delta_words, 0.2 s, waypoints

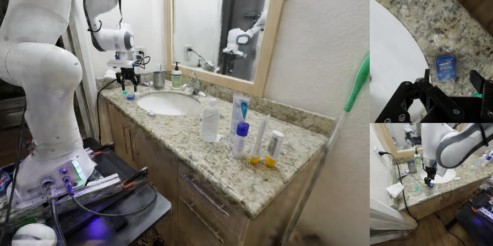R -318 327 1056, -1 100 -3, -98 0 20, 72. Camera 380, 1 45 89, 100 -2 0

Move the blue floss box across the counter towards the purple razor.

R right 3 down 8 away 8 tipaway 1 ccw 10 open 1
